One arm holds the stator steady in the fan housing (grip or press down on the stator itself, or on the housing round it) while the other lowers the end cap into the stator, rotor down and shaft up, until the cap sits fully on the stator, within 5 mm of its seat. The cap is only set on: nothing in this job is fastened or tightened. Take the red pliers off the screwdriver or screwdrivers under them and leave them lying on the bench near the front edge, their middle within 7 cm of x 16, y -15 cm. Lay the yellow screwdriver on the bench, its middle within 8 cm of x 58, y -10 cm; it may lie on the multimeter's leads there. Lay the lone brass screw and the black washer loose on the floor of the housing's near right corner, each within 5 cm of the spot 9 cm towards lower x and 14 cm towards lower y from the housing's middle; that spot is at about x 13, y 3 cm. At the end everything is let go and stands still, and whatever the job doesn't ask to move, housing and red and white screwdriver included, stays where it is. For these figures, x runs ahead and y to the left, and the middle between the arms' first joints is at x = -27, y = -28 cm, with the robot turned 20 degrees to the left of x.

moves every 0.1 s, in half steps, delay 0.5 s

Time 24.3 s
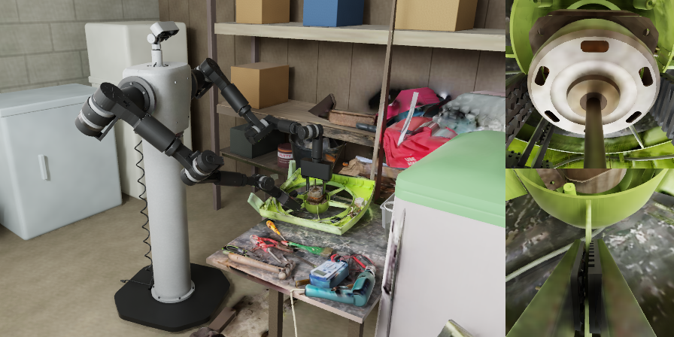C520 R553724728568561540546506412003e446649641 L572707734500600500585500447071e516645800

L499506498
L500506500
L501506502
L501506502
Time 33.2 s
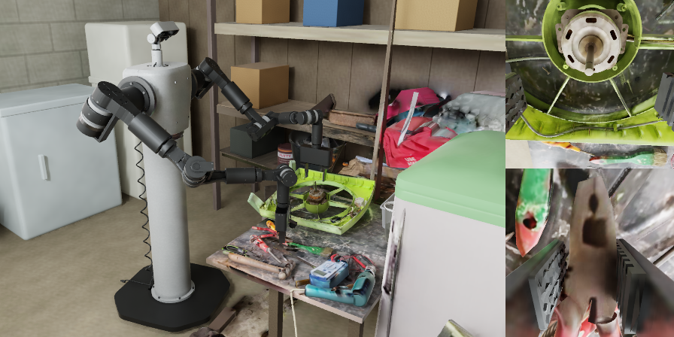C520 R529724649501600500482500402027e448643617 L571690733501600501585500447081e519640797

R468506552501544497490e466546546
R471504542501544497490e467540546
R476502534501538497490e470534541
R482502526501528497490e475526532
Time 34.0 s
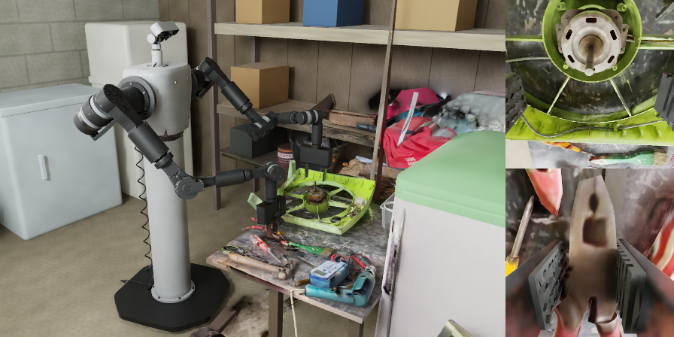C520 R519727666504600496432500427027e438658632 L571690733501600501585500447081e519640797

hold
hold
R500512500
R500524500
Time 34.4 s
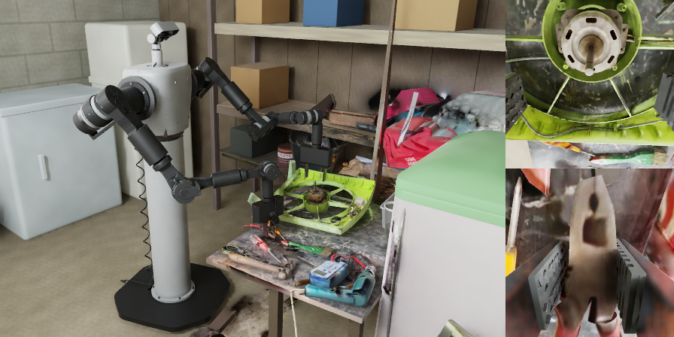C520 R516727668504600496424500435027e435662636 L571690733501600501585500447081e519640797

R498530501
R498528501
R498526501
R498520501
R498514501e502498489
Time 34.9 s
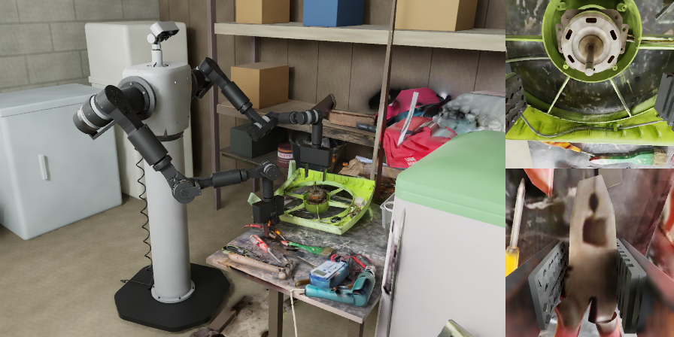C520 R517728668504600496424500434027e435662636 L571690733501600501585500447081e519640797

R500510500e504496488
R501506496500500500518
R499502498500502500518
R500500500500500500513
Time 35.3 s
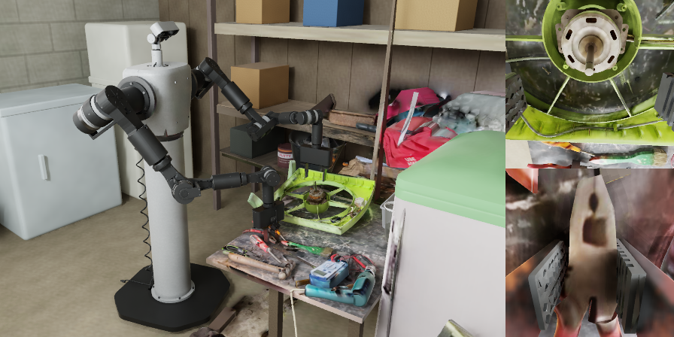C520 R517734668504600495424500435027e435662636 L571690733501600501585500447081e519640797

hold
hold
hold
R499488498
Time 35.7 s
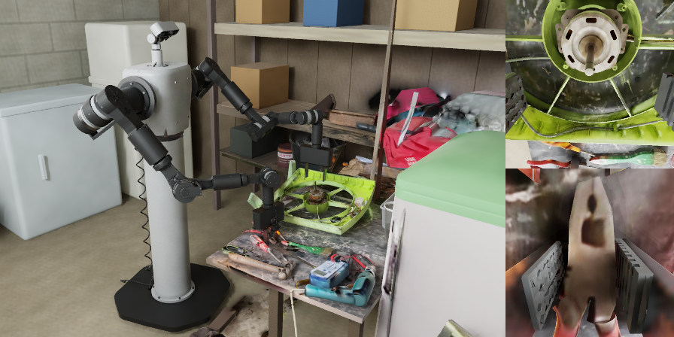C520 R517735669504600496425501434037e435661636 L571690733501600501585500447081e519640797

R500476500
R500472500
R500472500
R502472499
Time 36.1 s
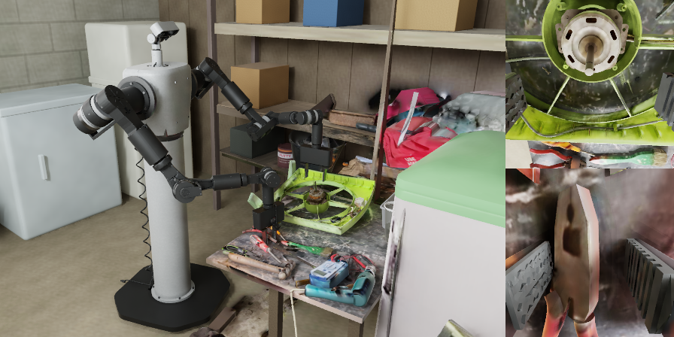C520 R517735669505600496425501434044e435661636 L571690733501600501585500447081e519640797

R502472499
R502474499
R502486499e506492487
Re504494488
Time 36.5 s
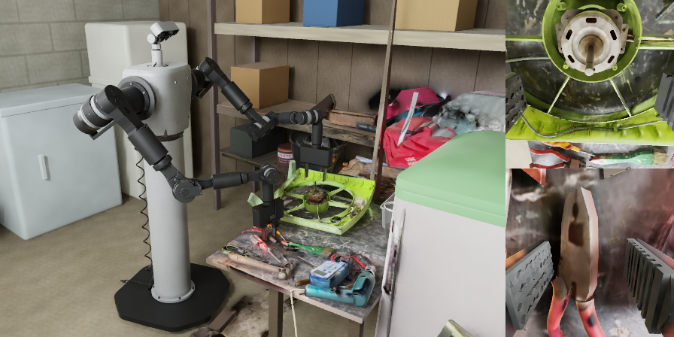C520 R517731669504600496425501434044e436661635 L571690733501600501585500447081e519640797

R501498496
R499500498
hold
hold
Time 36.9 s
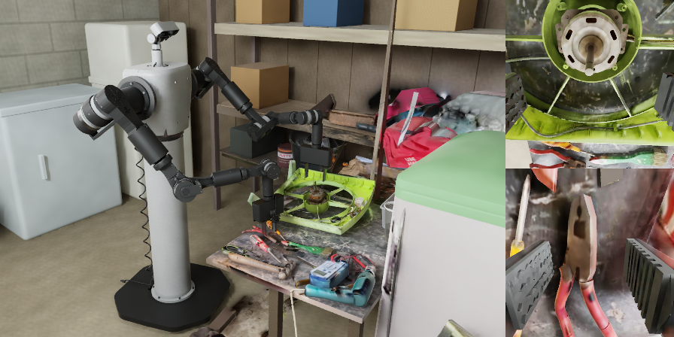C520 R517726670504600497425501434044e436661634 L571690733501600501585500447081e519640797

R499500504497502499500e501500502
R499504515494506496500e500500513
R498506530491512493500e500500523
R496504548488516490500e501498533
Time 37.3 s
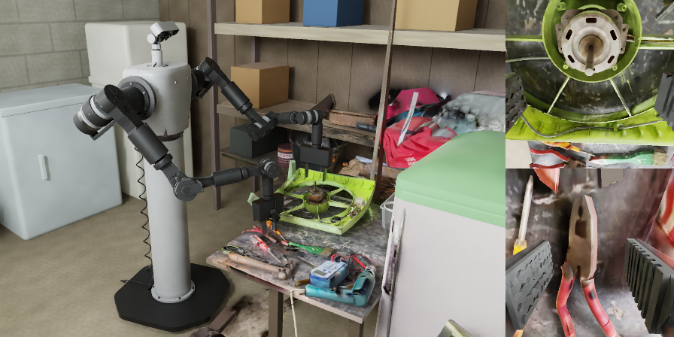C520 R517725669504600496425501434044e437660633 L571690733501600501585500447081e519640797

R498502558485518486500e502496542
R500498566484518480500e502496546
R502492571487518475500e500496547
R502486571489516474500e497494546
R503482569491514476500e498494543
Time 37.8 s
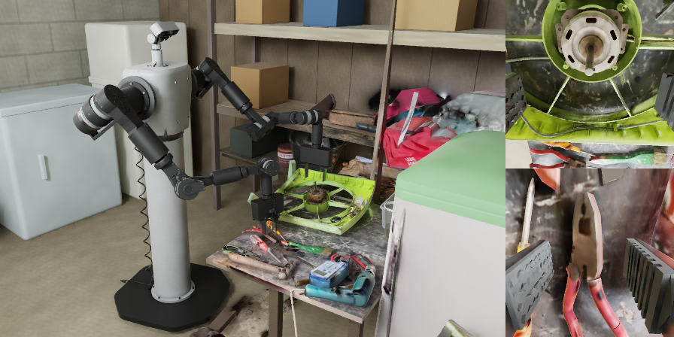C520 R517726671507599492421500439044e437660634 L571690733501600501585500447081e519640797

R505482560496512476500e498494537
R504484547497508480500e499496526
R502490529498504488500e500496517
R500496513e501498508
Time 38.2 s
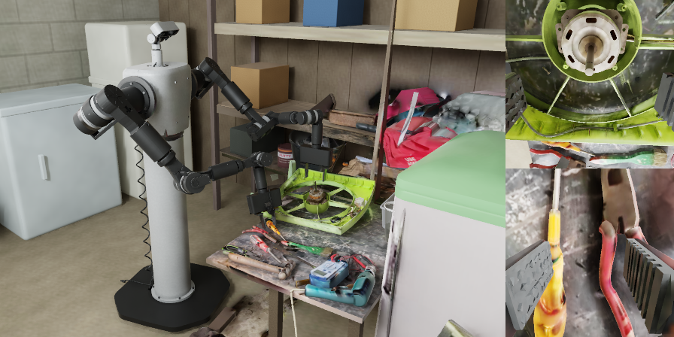C520 R518725684521595477412508454044e437659644 L571690733501600501585500447081e519640797

hold
hold
hold
hold
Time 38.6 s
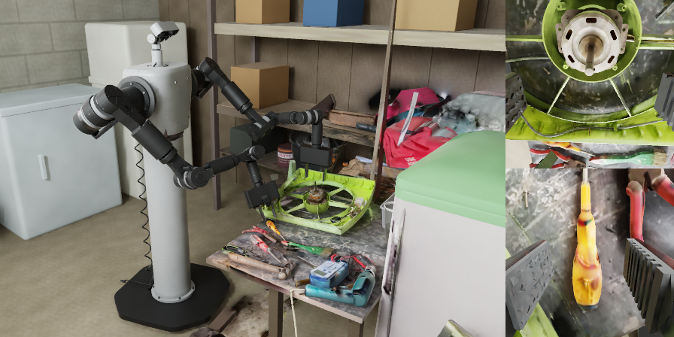C520 R518722695533590472410520461044e437658650 L571690733501600501585500447081e519640797

R501512502500500500493
R501524504500500500493
R500528506
R500528506501500497500
R500528506
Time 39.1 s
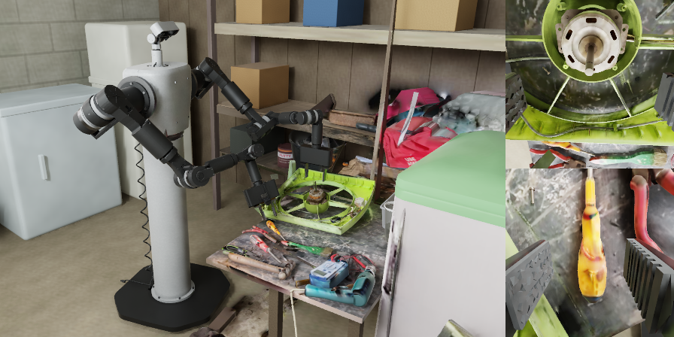C520 R519721696534590472410521461044e437658652 L571690733501600501585500447081e519640797

R499520503
R501518502
R503522503e509492501
R503518501e508490499
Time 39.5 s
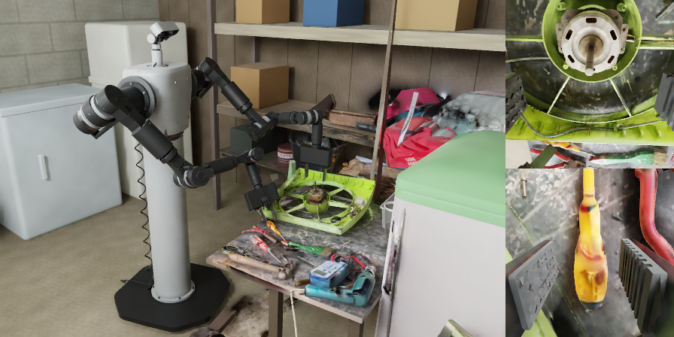C520 R519726697535590472411522461038e436658653 L571690733501600501585500447081e519640797

R504508499
R502502499500500500462
R500500500500500500462
R500500500500500500474
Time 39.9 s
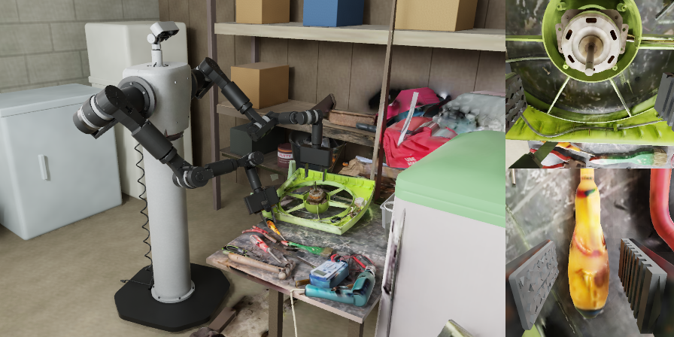C520 R519730697535589472411523461038e435658654 L571690733501600501585500447081e519640797

R500500500500500500474
R500500500500500500474
R500488500
R500476500
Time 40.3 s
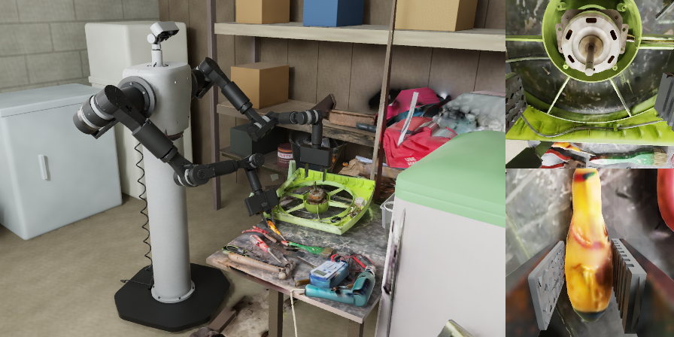C520 R519733698535590472411523461027e436657654 L571690733501600501585500447081e519640797

R502470499
R502470499
R502472499
R503472501
R502470499
R502476499
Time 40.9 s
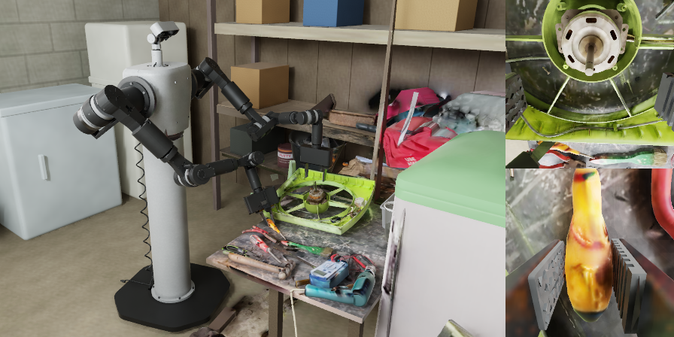C520 R519730698535590472411523461027e437657654 L571690733501600501585500447081e519640797

R502478499e513488489
R500474500e515486488
R504468499
R502470499
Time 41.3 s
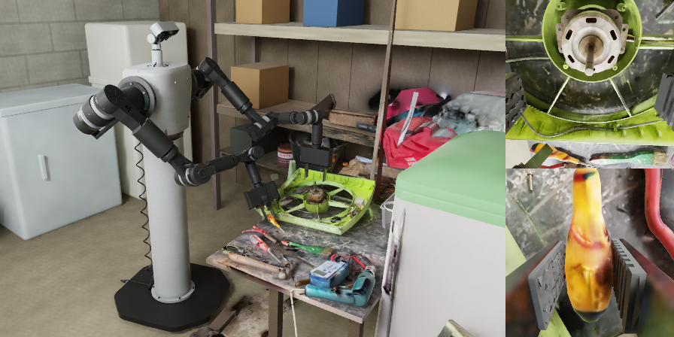C520 R519724698535590472411523461027e438656653 L571690733501600501585500447081e519640797

R502470499
R502472499
R502472499
R500478500
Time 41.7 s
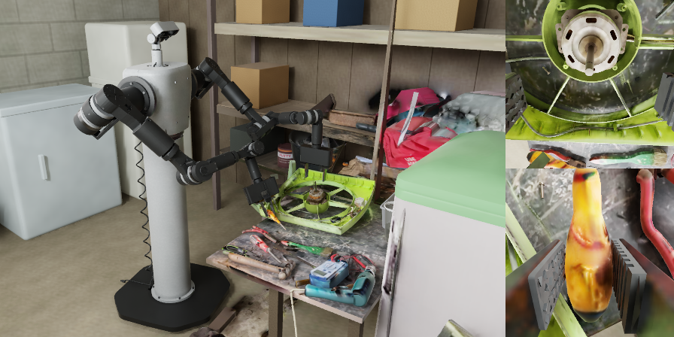C520 R519719699535590472411523461027e440655651 L571690733501600501585500447081e519640797

R503478501
R502476499e516484490
R502484499e514486491
R503492497
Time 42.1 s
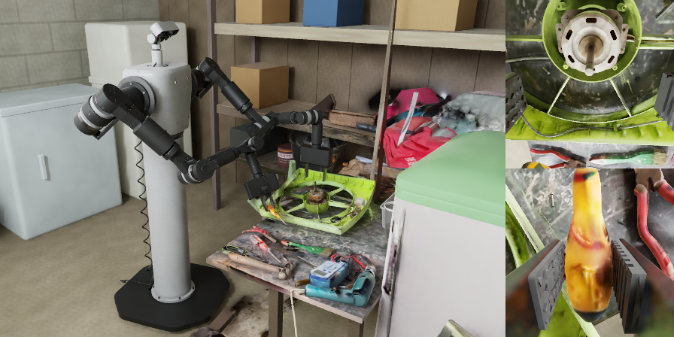C520 R519713698535589472411523461027e441653650 L571690733501600501585500447081e519640797

hold
hold
hold
R502502499e500500500
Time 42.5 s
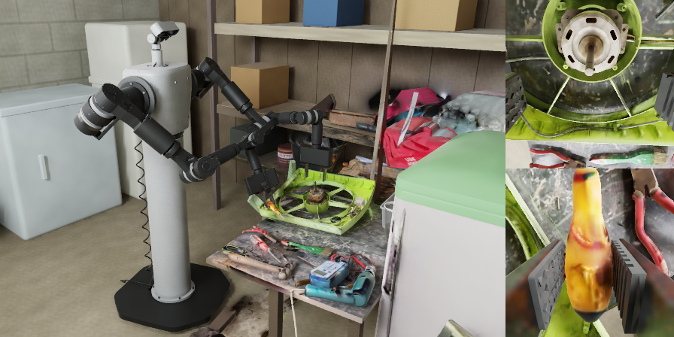C520 R519708699535590473411523461027e443651649 L571690733501600501585500447081e519640797

R507506495501496502490e501500496
R513512489499490504490e502498489
R520518480498484505490e505498483
R527522473498480505490e505498477
R530526466498478507490e505498473
R536528459496474508490e506496470
R541530454496472508490e507494466
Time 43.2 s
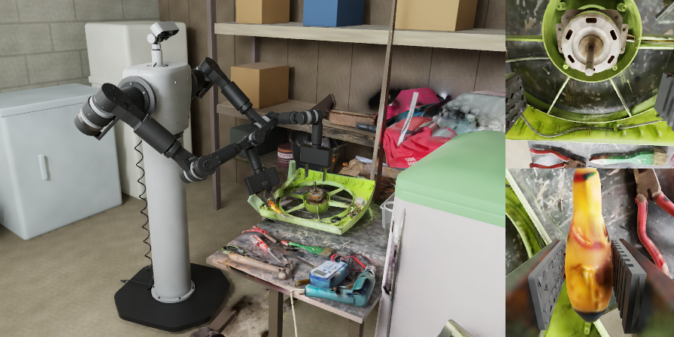C520 R520708698535590474412522458027e443651648 L571690733501600501585500447081e519640797

R545530448498470507490e507494461
R549530440498468505490e508492457
R551528435497468503490e507492455
R553524430498468501490e507490453
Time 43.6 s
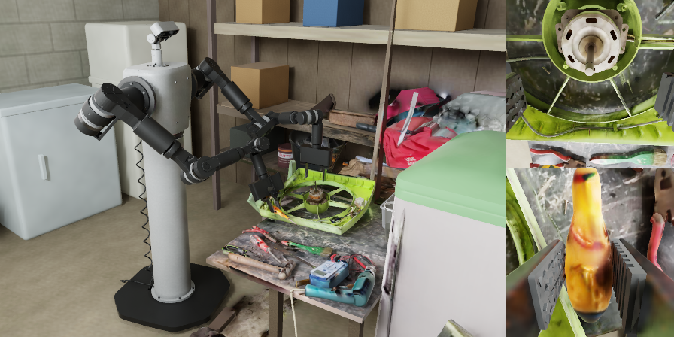C520 R526713693535591478419517444027e444650643 L571690733501600501585500447081e519640797

R557518422497468499490e506490451
R559514415495468498490e505488454
R558510413496470495490e505486454
R557506411495472493490e504486452
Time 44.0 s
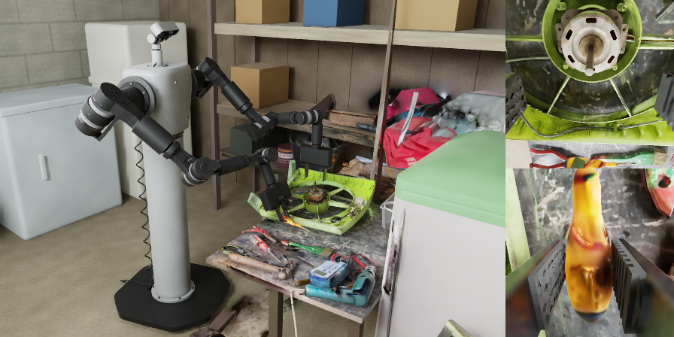C520 R535719684536592485435513425027e446649636 L571690733501600501585500447081e519640797

R557502405493474492490e503484454
R555496406492476490490e502484457
R554490406493478487490e502484457
R550486408492480488490e500486460
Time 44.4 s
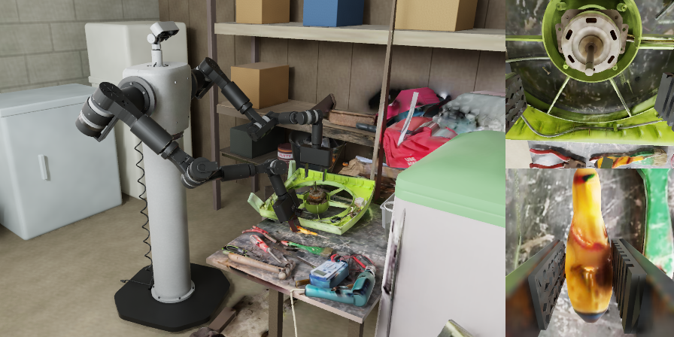C520 R547723670540591493457512410027e447647626 L571690733501600501585500447081e519640797

R546484409490484489490e500486464
R541484417492486488490e499486468
R534484424492488490490e497488469
R526484431492490490490e499490475
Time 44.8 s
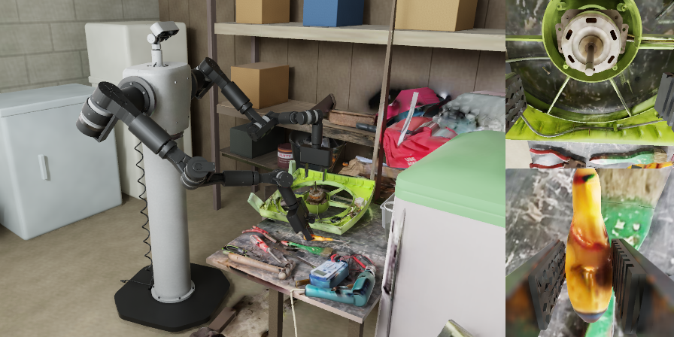C520 R559723652547588498478510403027e447644617 L571690733501600501585500447081e519640797

R523486445493494492490e499492479
R516490456494496496490e500492487
R508494476e499496492
R503496490e498498494
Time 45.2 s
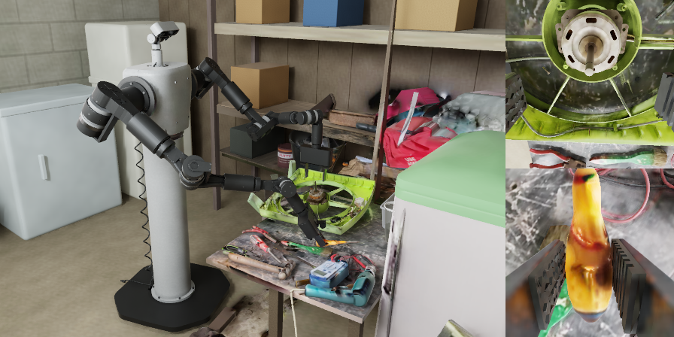C520 R568720635555584499491504400027e447641610 L571690733501600501585500447081e519640797

hold
hold
hold
hold
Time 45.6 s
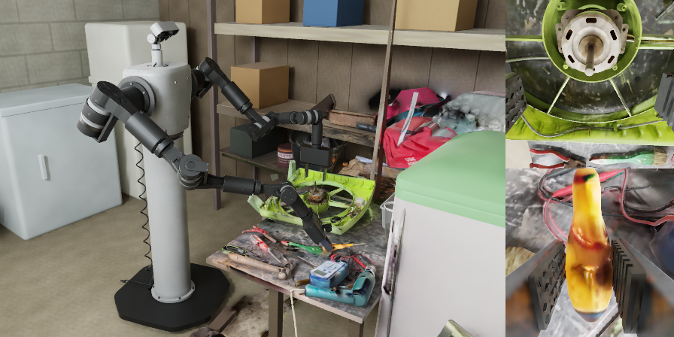C520 R572718625559581498496500400027e447640607 L571690733501600501585500447081e519640797

R500512500
R500524500
R500530500
R501530502
R499530504
R499530503
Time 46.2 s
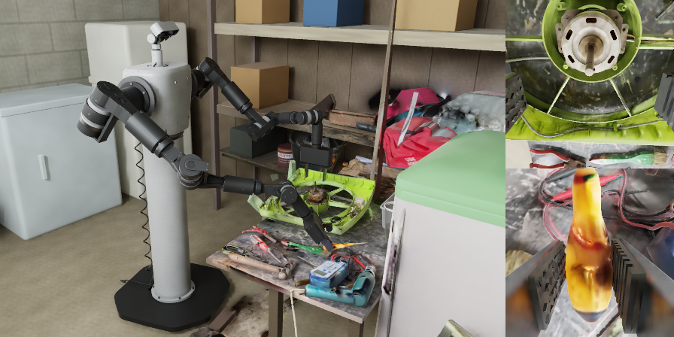C520 R573717624559581498496500400027e447639607 L571690733501600501585500447081e519640797

R499528503
R499524503
R499524503
R499516503
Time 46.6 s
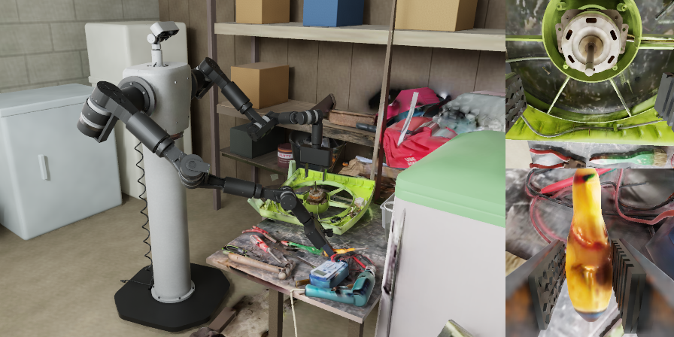C520 R573722622559580497496499400027e448639609 L571690733501600501585500447081e519640797

R499508504
R501508502
R501506502499498498514
R499502503499500498514
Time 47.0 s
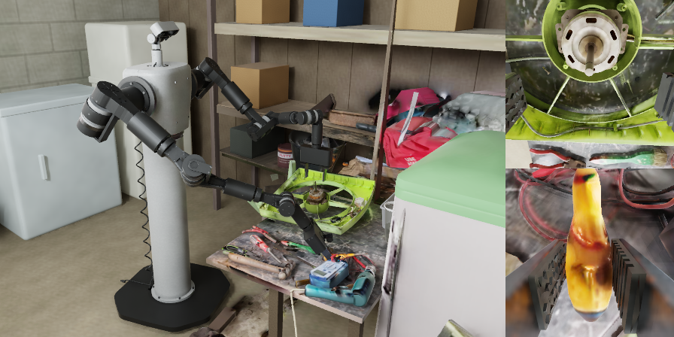C520 R573728622559580497496499400027e449640613 L571690733501600501585500447081e519640797

R498500501500500500510
hold
hold
hold
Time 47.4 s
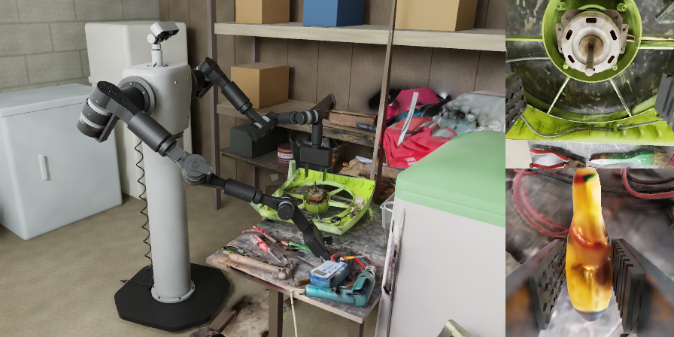C520 R573730623559580497496500400028e450639615 L570690733501600501585500447081e519640797

R500488500
R500476500
R502470499
R501470497
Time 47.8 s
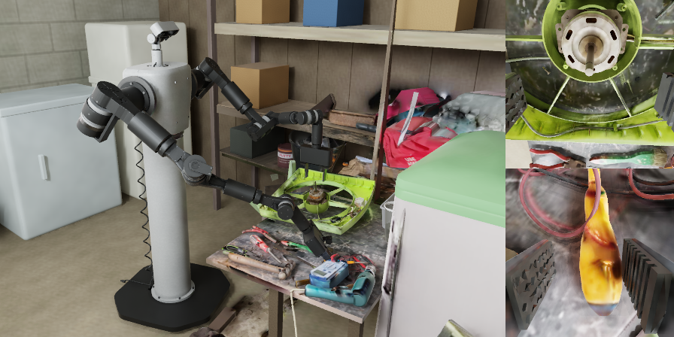C520 R573730624560580498496500400041e450640615 L570690733501600501585500447081e519640797

R501470497
R501472496
R501474497
R501486497
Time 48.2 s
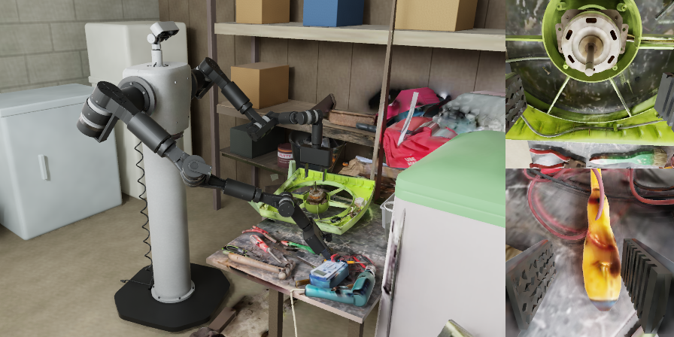C520 R573727625559580498496501400041e449640613 L570690733501600501585500447081e519640797

hold
hold
hold
R496502501499498503500e500500500
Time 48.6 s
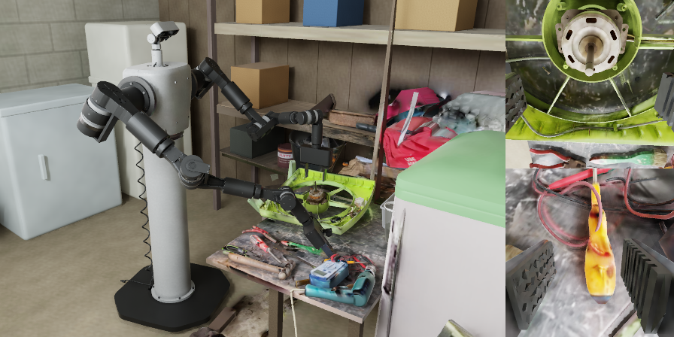C520 R573722625559580498496501400041e448640609 L570690733501600501585500447081e519640797

R487506507496490508500e500500500
R476510515494482513500e500498500
R464512524492474518500e502498499
R455512529491466522500e503496501
R450510533492460524500e503496503
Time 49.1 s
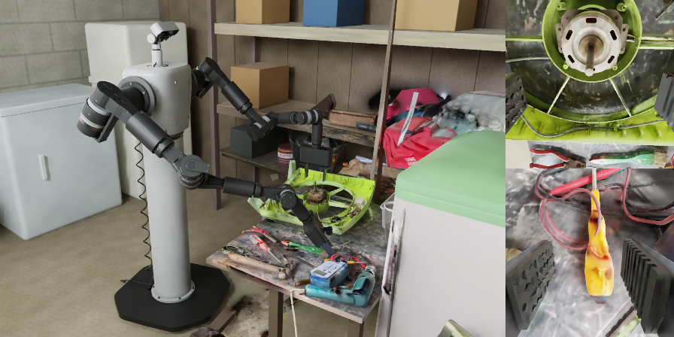C520 R573721625559581498497500400041e448640608 L570690733501600501585500447081e519640797

R447506536495458523500e503498503
R448502538497458520500e503498501
R451498537498460518500e503496501
R456496533501464515500e503496503
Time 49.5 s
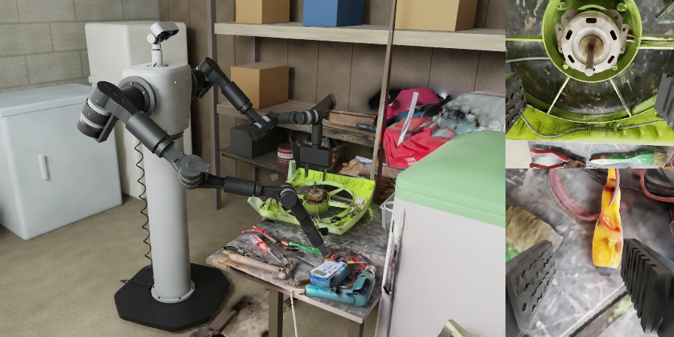C520 R566724627549587502513494401041e448640608 L570690733501600501585500447081e519640797

R466494525502472512500e503498501
R479496514502484506500e503498501
R494498508501494502500e500500500
hold
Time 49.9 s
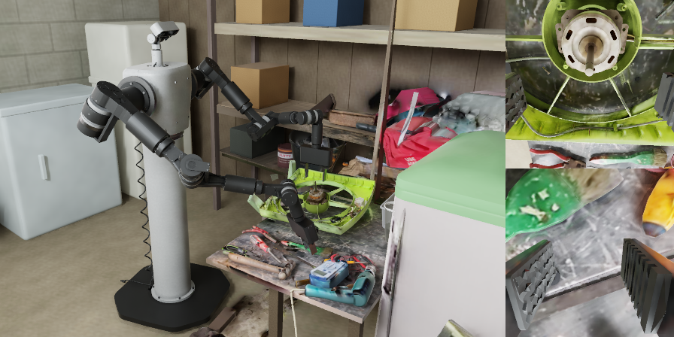C520 R554725634532594511544495411041e448639609 L571690733501600501585500447081e519640797

hold
hold
hold
R500506500500500500489
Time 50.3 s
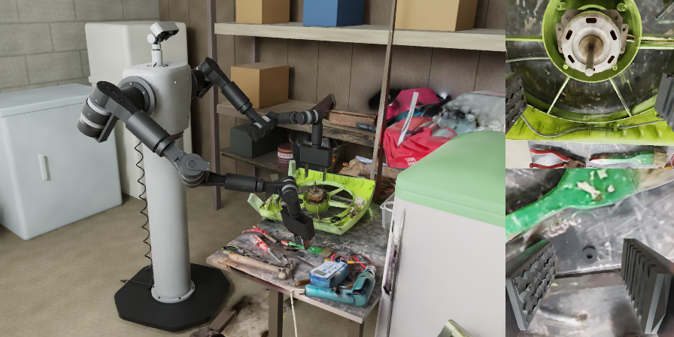C520 R548724639523596517560499420041e449638609 L571690733501600501585500447081e519640797

R502514499500500500489
R501516502500500500495
R501514502
R501512502
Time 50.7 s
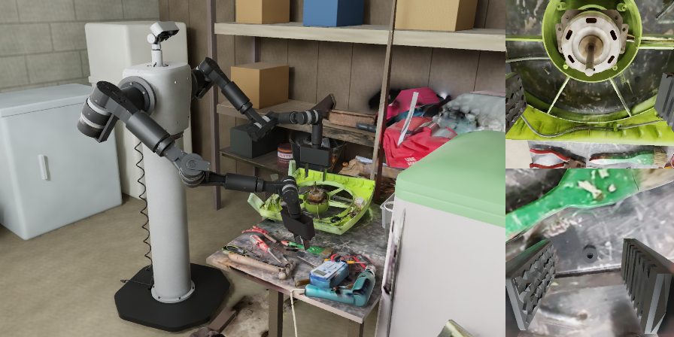C520 R548724639523596516560499420041e449638609 L570690733501600501585500447081e519640797

R501512502
R501510502
R501510502
R501508502
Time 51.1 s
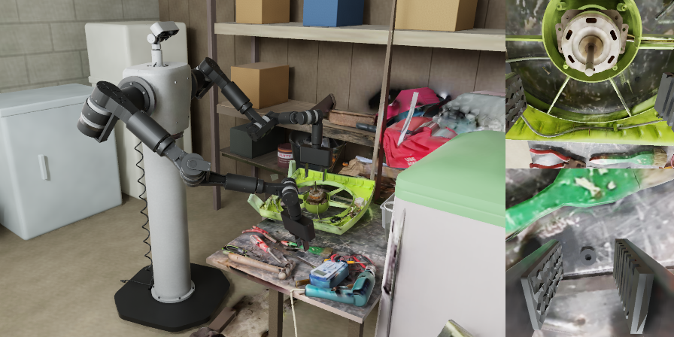C520 R549726639523596516560499420031e449638610 L570690733501600501585500447081e519640797

R501508502
R500506500
R498506501
R501506502
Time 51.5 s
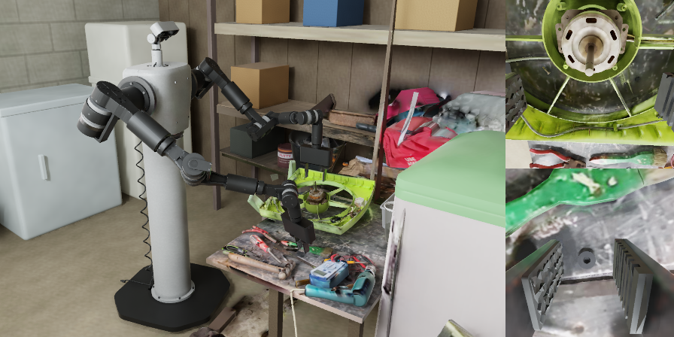C520 R549728639523596516560499420031e450638612 L570690733501600501585500447081e519640797

R501506502
R501506502
R500504500
R500504500
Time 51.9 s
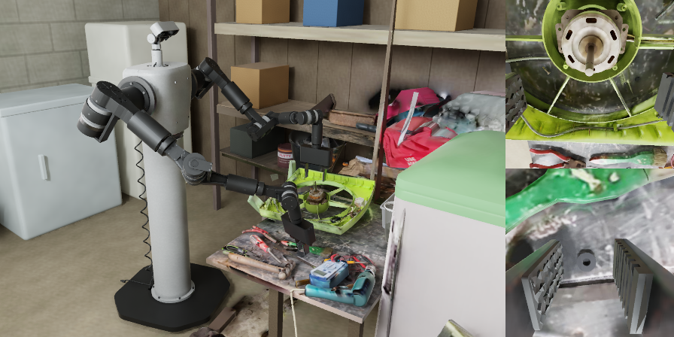C520 R549730639523596516560499420031e450638613 L570690733501600501585500447081e519640797

R500504500
R501506502
R501506502
R501504502
